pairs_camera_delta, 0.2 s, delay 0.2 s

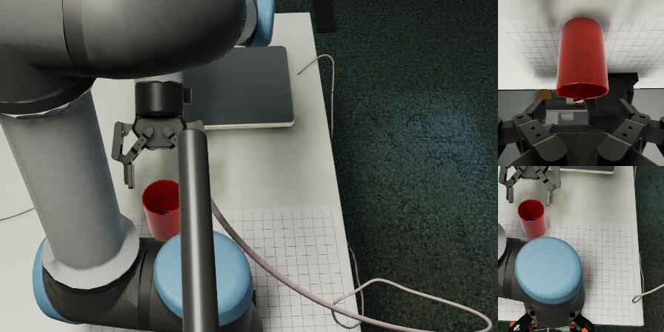R -137 28 967, 2 100 1, 100 -2 1, 85. Camera 918, 0 -59 -81

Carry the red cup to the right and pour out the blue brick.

position x=+0 y=+41 z=+44 rotation rx=-20.6 ry=+0.3 rz=-0.4 grip=-1
